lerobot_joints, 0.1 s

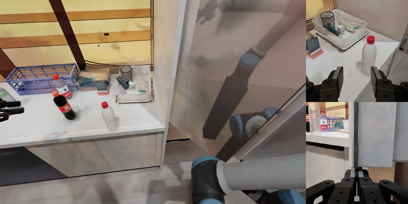R joints -287 -46 130 -81 -57 -182, 222 -449 272, 76 64 3, 64 -76 1, 1. L joints -150 -105 115 -112 -148 76, 385 389 683, 53 -67 -52, -79 -62 0, 35. Camera -8 -58 1094, 66 -8 -75, -12 -99 0
{"right_j1.pos": -286.7, "right_j2.pos": -46.0, "right_j3.pos": 129.7, "right_j4.pos": -81.5, "right_j5.pos": -56.7, "right_j6.pos": -181.6, "right_grip.pos": 1, "left_j1.pos": -149.7, "left_j2.pos": -105.0, "left_j3.pos": 114.8, "left_j4.pos": -112.0, "left_j5.pos": -147.9, "left_j6.pos": 75.5, "left_grip.pos": 42}

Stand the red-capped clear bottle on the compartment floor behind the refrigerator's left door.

{"right_j1.pos": -287.7, "right_j2.pos": -51.6, "right_j3.pos": 133.0, "right_j4.pos": -90.9, "right_j5.pos": -62.7, "right_j6.pos": -186.4, "right_grip.pos": 0, "left_j1.pos": -149.7, "left_j2.pos": -105.0, "left_j3.pos": 114.8, "left_j4.pos": -112.0, "left_j5.pos": -147.9, "left_j6.pos": 75.5, "left_grip.pos": 42}
